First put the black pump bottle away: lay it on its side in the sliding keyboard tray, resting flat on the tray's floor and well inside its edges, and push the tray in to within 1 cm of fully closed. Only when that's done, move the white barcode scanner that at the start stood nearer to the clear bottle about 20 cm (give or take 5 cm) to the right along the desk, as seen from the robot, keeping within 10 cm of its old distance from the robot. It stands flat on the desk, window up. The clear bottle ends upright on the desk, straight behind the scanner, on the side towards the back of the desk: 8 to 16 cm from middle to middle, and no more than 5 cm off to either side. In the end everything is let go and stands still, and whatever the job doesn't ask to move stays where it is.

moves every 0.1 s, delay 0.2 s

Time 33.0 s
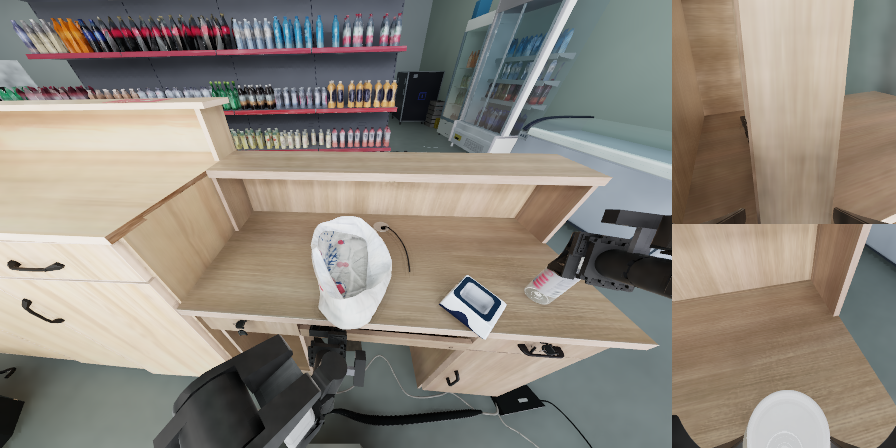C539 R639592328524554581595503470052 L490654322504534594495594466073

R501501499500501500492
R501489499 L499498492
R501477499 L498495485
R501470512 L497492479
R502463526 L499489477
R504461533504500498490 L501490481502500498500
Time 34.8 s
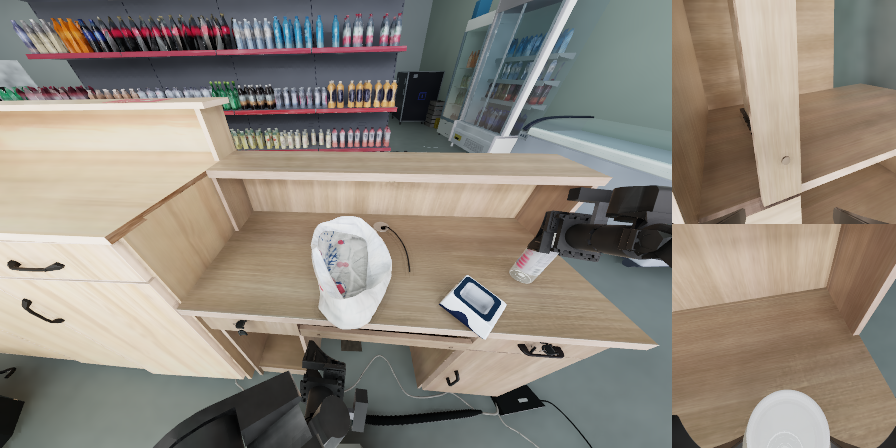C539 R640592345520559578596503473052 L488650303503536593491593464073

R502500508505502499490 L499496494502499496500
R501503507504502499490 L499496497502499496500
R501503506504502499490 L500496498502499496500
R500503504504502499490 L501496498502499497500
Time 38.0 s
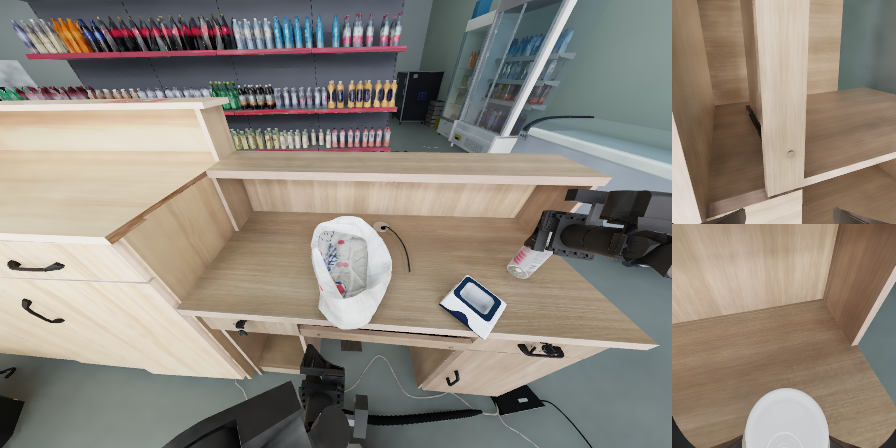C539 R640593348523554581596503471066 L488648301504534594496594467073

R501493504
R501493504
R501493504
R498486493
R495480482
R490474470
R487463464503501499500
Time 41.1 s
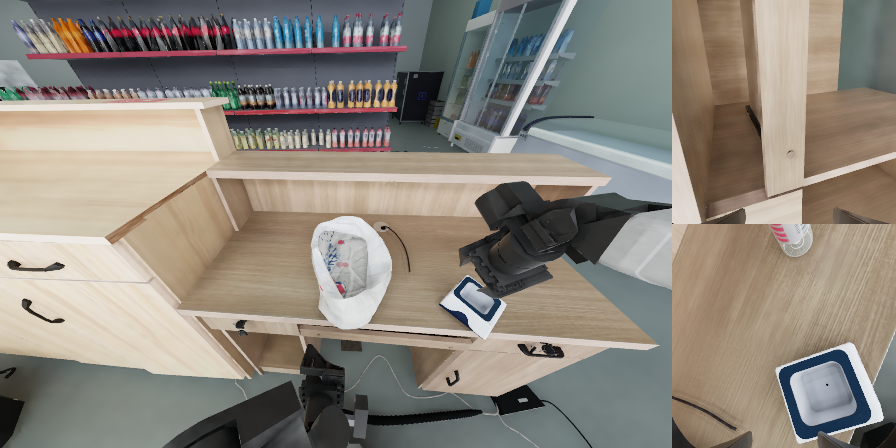C539 R581590321532584544529536411056 L488648301504534594496594467073

R483507495498513505500
R481507496498512505500
R481507497498509505500
R483505498499508505500
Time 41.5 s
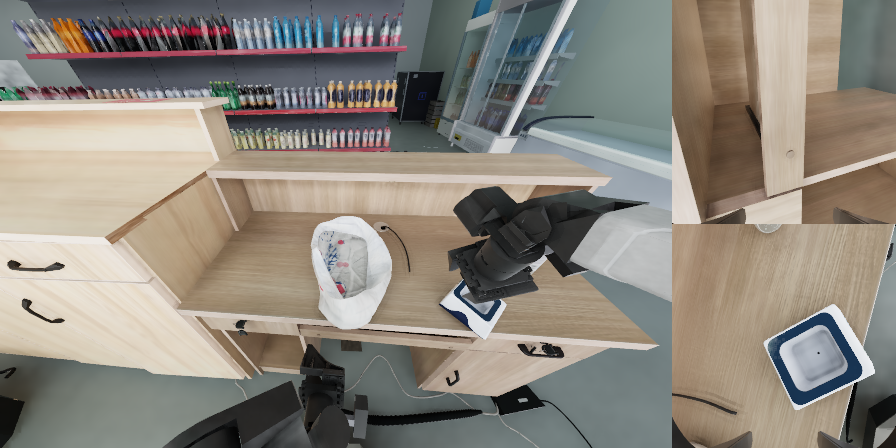C539 R575592318532587538516535408056 L488648300504534594496594467073

R490504499499506504500
R493506501500505503500
R494508503500503503500
R494511503500502503500
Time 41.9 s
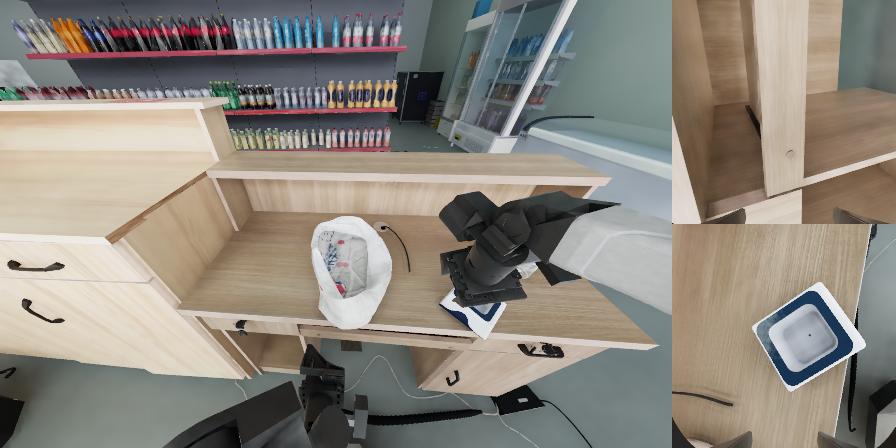C539 R571593317532588535508534406056 L488648300504534594496594467073

R494514502
R493516502
R493517502
R493514504
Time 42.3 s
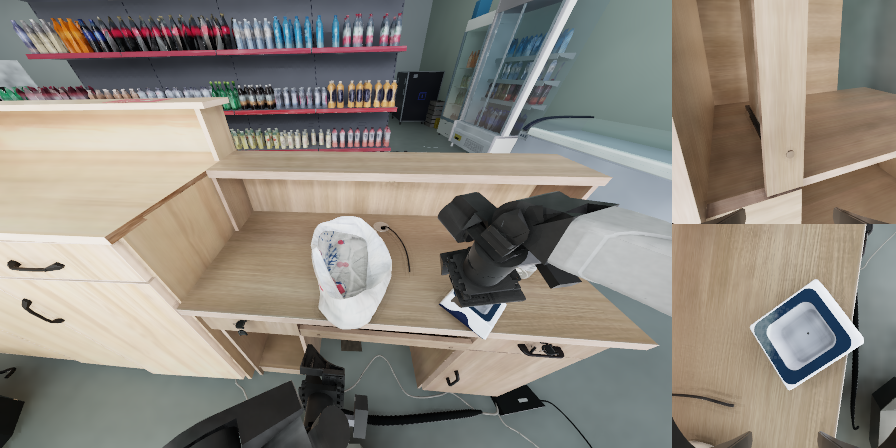C539 R570593316533588534506534406056 L488648300504534594496594466073

R494512505
R495510506
R495510506
R495509505
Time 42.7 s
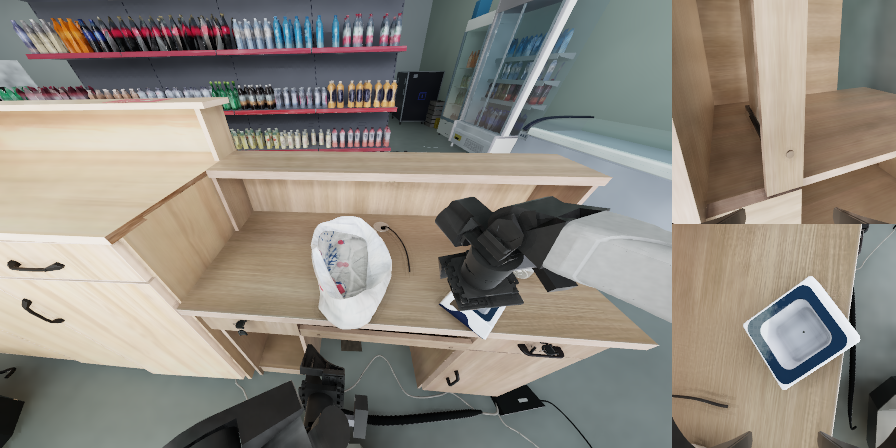C539 R570595316533588534506534406056 L488648300504534594496594466073

R497506503
R498503501
hold
hold
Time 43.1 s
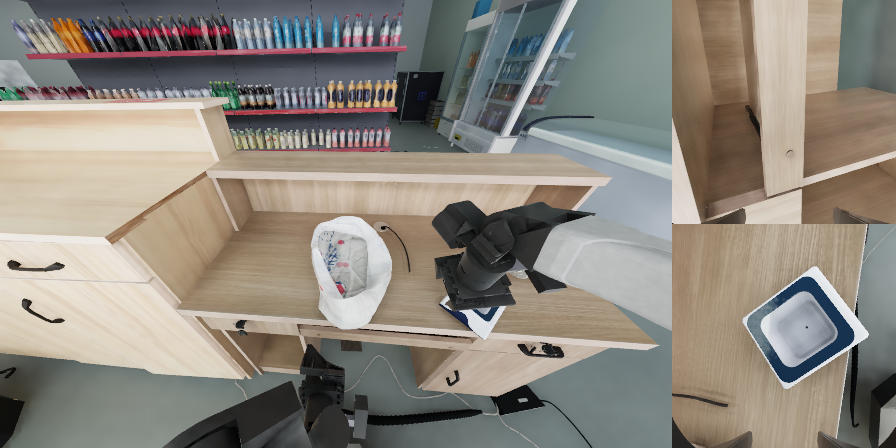C539 R569598317531589534505534406056 L488648300504534594496594466073

hold
R500498500
hold
hold
hold
R500498500
hold
hold
R501498500
R501498500
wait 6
R501505501500501500500
R500511503500502500500
R500522506500504500500
R500532509501505500500
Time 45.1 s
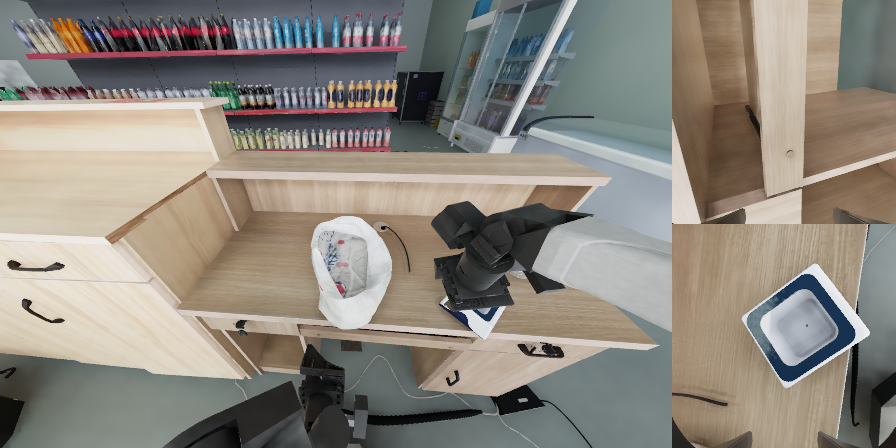C539 R568598317531589534505534406056 L488648300504534594496594466073

R501540511501506500500
R502544511501506500500
R509536511502505499500
R516527510502504499500
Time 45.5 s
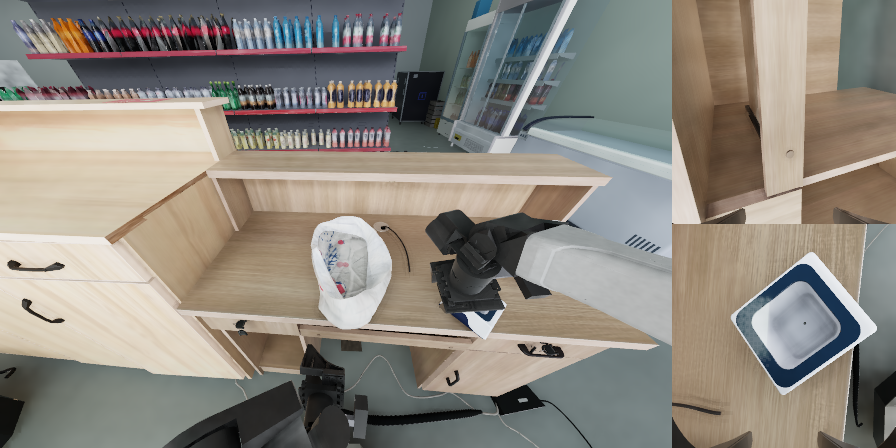C539 R568605319532589532501534406056 L488648300504534594496594466073

R522516509503503499500
R528510509503502499500
R533508508502503499500
R533505507502502499500
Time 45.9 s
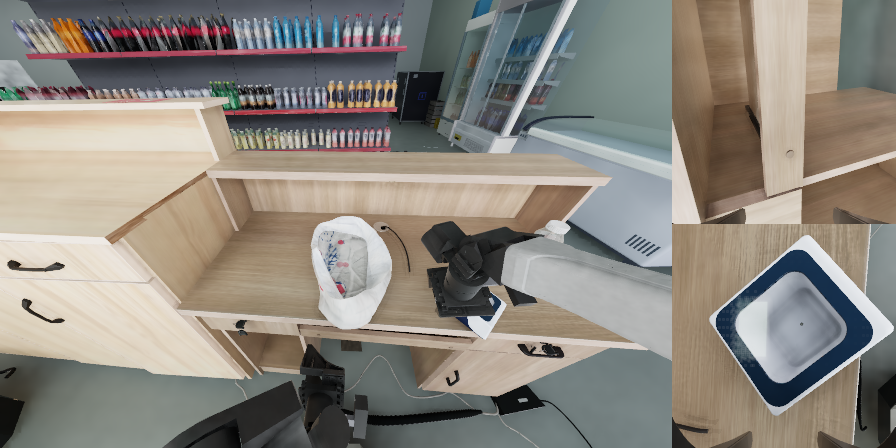C539 R570611320532589531498534406056 L488648300504534594496594466073

R536501508502504499500
R540501508502506499500
R546500507502509499500
R551500507502510499500
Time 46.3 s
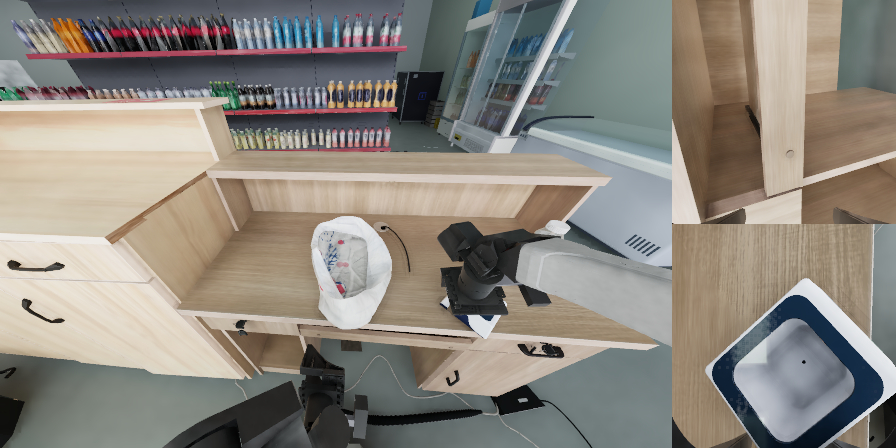C539 R580613322534589529494533406056 L488648300504534594496594466073

R539500506502508499500
R539500504502508499500
R540500504502508499500
R533500503501506499500
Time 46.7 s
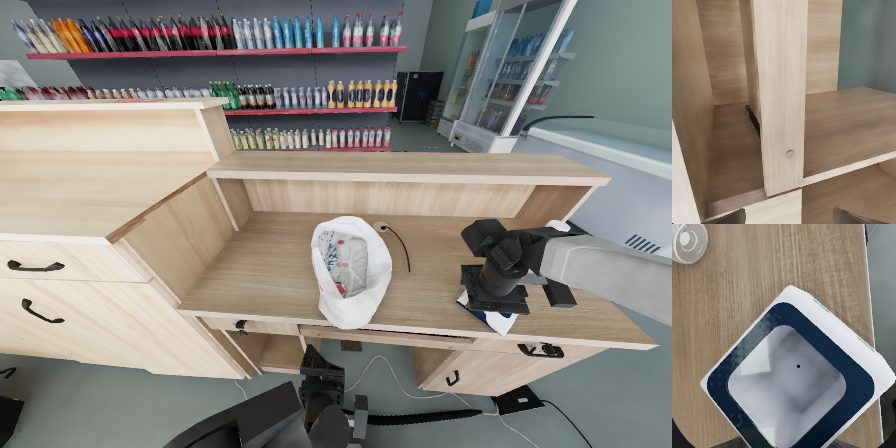C539 R593613323537589526484534407056 L488648300504534594496594466073

R540500501501506499500
R545500499501505499500
R535500499501503499500
R539500497
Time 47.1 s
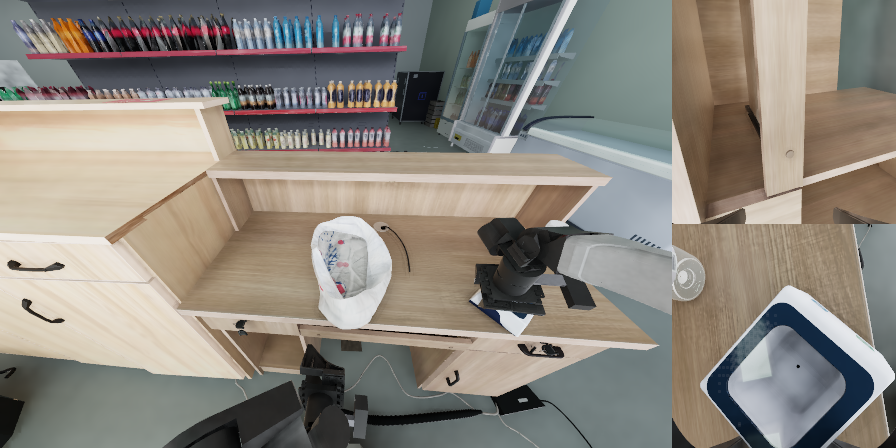C539 R602613323538589524477534409056 L488648300504534594496594466073

R542501494
R532501495
R536500493
R539497492
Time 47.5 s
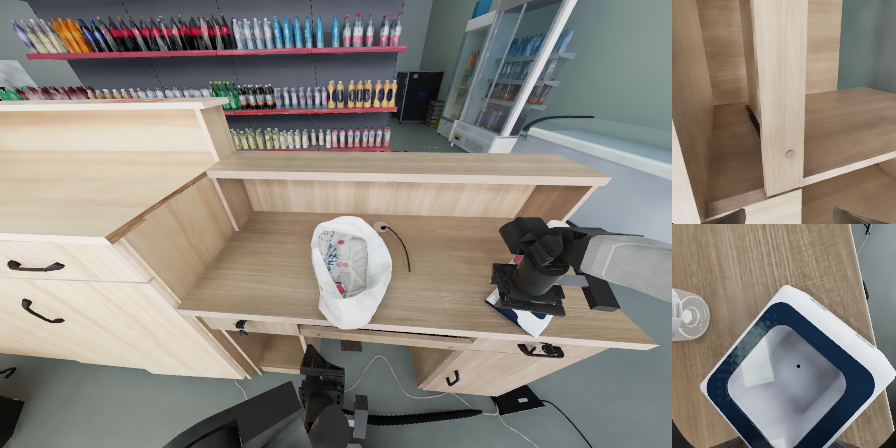C539 R613613323539589523474534410057 L488648300504534594496594466073

R539497492501497499500
R540495491
R532495492
R522494494502498499500
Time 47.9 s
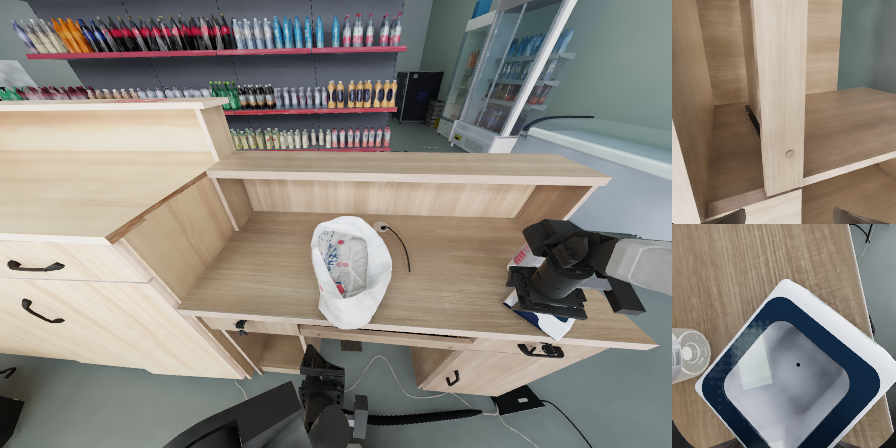C539 R624615321539589522474534409057 L488648300504534594496594466073

R503487497502497499500
R488480499503497499500
R483461497505496499500
R482442494508494499500
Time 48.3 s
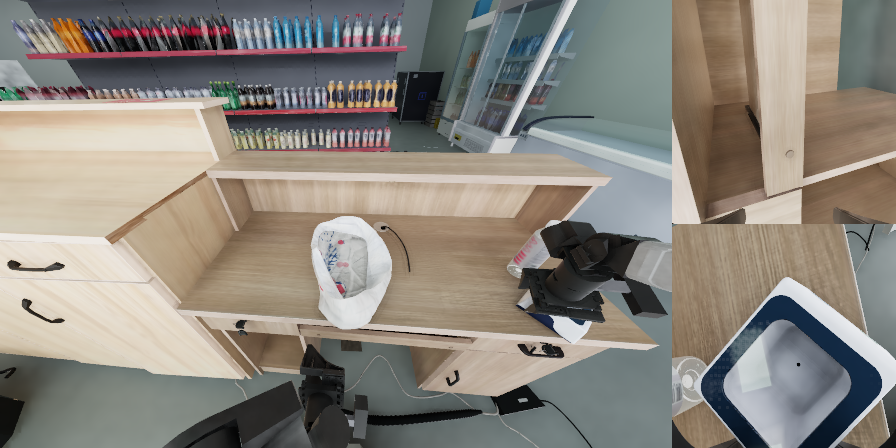C539 R630615320539589521474533409057 L488648300504534594496594466073

R483429492510493499500
R488426491511493499500
R491442489508494500500
R492458489504494500500
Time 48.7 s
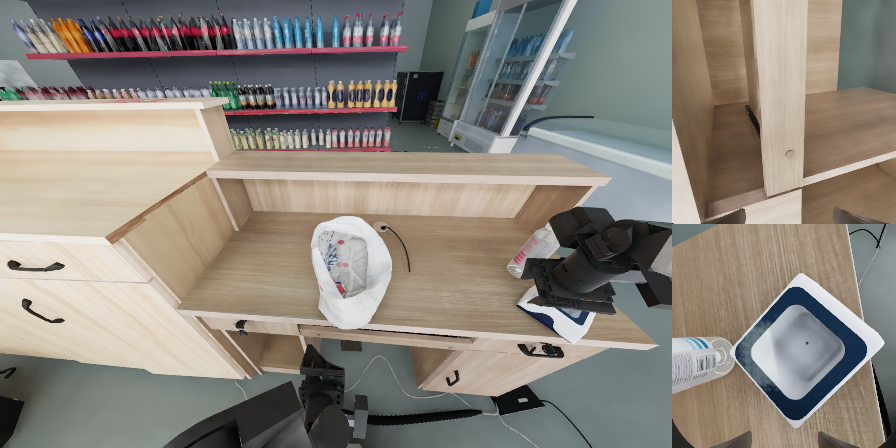C539 R625602320539587529478540411057 L488648300504534594496594466073

R494475492502495500500
R495483494501496500500
R496484495502497500500
R496484497502497500500
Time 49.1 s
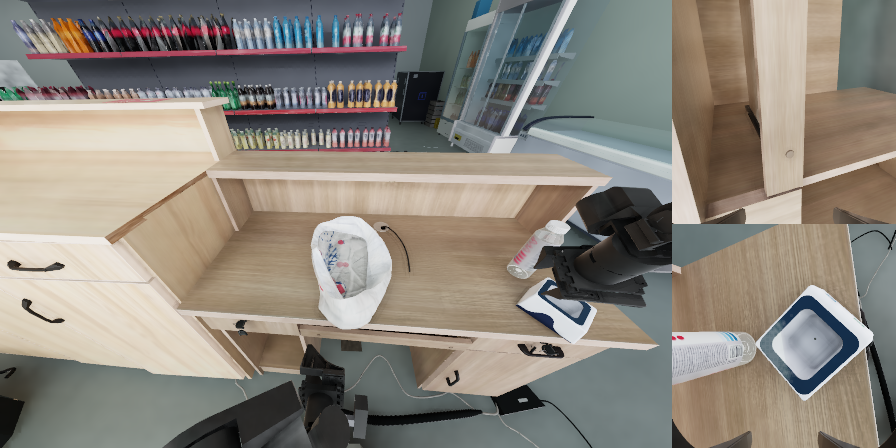C539 R624592318539586533481543412057 L488648300504534594495594466073

R497483497503497500500
R497483498503497499500
R498484499503498499500
R498489499
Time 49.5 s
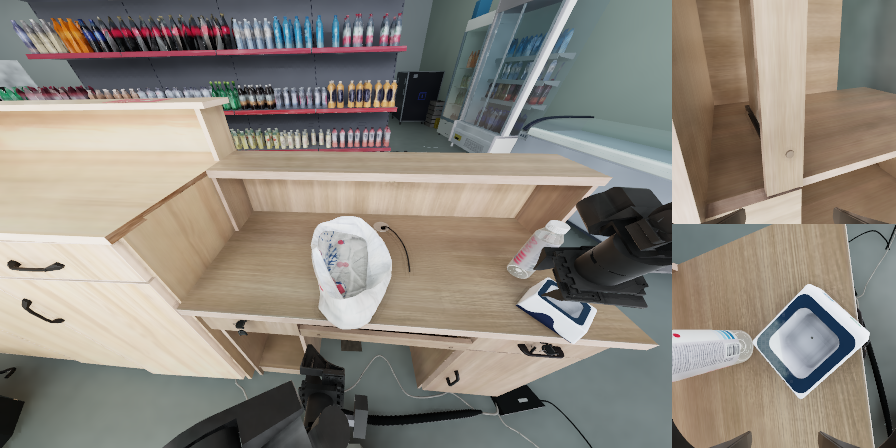C539 R624592318538586533482542411057 L488648300504534594495594466073

R499496499
hold
R500503500
R500503500
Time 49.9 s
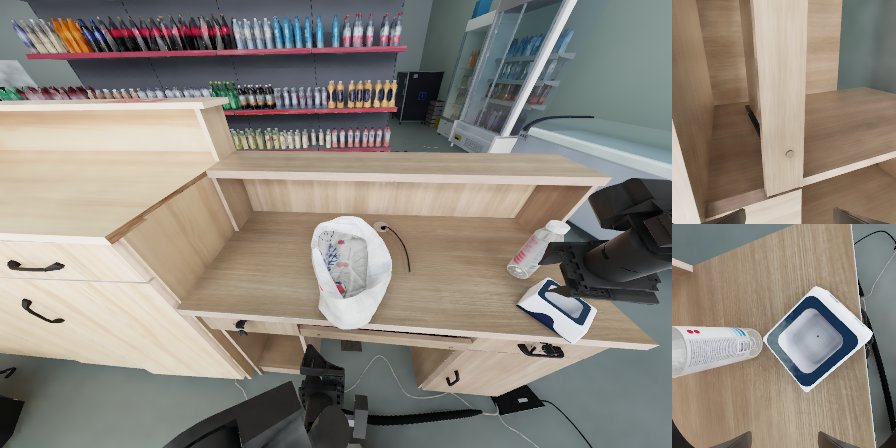C539 R623587318538585536483545412057 L488648300504534594495594466073

R500502500
R500502500
R500502500
R500502500
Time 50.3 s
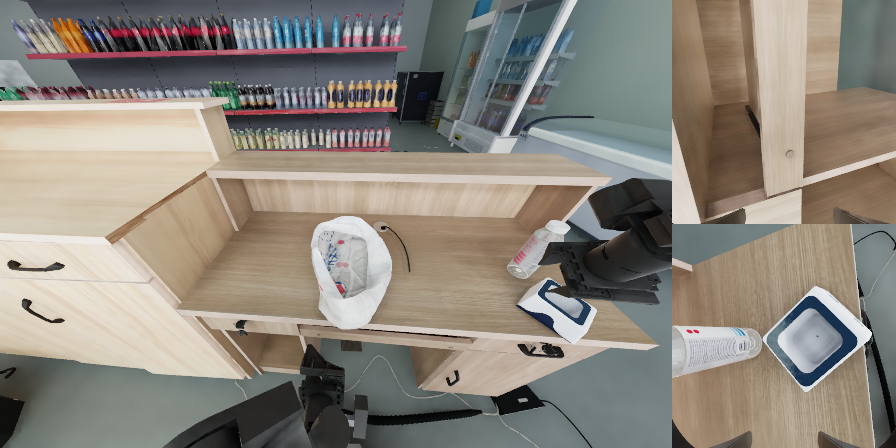C539 R623587317538585536484545412057 L488648300504534594495594466073

R500502500
hold
R500502500
R500502500
